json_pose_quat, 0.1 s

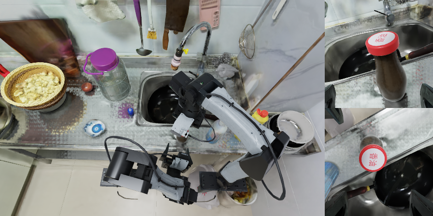R 196 -42 221, 2 8 -100, 44 90 8, 64. L 113 -15 110, 98 -17 -12, -19 -96 -18, 85. Camera -99 35 845, 49 3 -87, 4 -100 -1
{"right": {"position": [0.196, -0.042, 0.221], "rotation": [0.003, 0.224, 0.974, 0.042], "gripper": 0.064}, "left": {"position": [0.113, -0.015, 0.110], "rotation": [0.005, -0.736, 0.133, -0.664], "gripper": 0.085}}

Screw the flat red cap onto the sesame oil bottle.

{"right": {"position": [0.190, -0.041, 0.197], "rotation": [0.001, 0.177, 0.984, 0.006], "gripper": 0.065}, "left": {"position": [0.125, -0.025, 0.095], "rotation": [-0.016, -0.719, 0.106, -0.687]}}
